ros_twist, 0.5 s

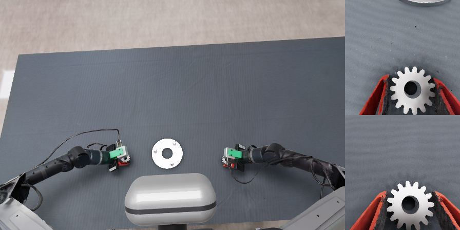R 340 -250 21, 14 63 -76, 98 -21 1, 42. L 381 196 19, 11 -63 -77, -99 -17 0, 42. Camera 75 -12 1193, 39 -1 -92, -7 -100 -2

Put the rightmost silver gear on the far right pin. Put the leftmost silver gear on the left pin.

right_twist: {linear: {x: 0.012, y: 0.044, z: 0.108}, angular: {x: -0.01, y: 0.02, z: 0.05}}
right_gripper: {position: 0.026}
left_twist: {linear: {x: 0.009, y: -0.048, z: 0.109}, angular: {x: 0.02, y: 0.01, z: -0.08}}
left_gripper: {position: 0.026}
